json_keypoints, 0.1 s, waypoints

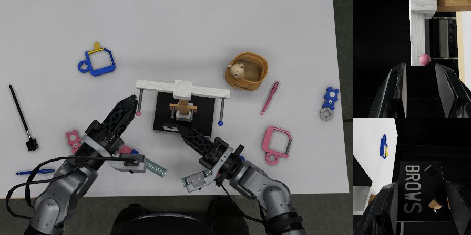R 252 -12 115, 61 79 -2, -2 4 100, 48. L 284 77 232, 80 -60 -1, -2 -1 -100, 31. Camera 109 0 1028, 18 0 -98, -1 -100 0
{"right": {"points": [178.5, -107.1, 117.8, 252.3, -13.5, 81.0, 251.0, -10.5, 148.8]}, "left": {"points": [187.9, 148.6, 233.3, 283.4, 76.3, 206.9, 284.3, 76.8, 257.9]}}

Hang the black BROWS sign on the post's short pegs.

{"right": {"points": [190.5, -110.1, 119.9, 263.8, -15.5, 104.9, 263.8, -14.7, 128.5]}, "left": {"points": [187.5, 148.0, 233.5, 283.1, 76.0, 206.7, 284.0, 76.3, 257.6]}}
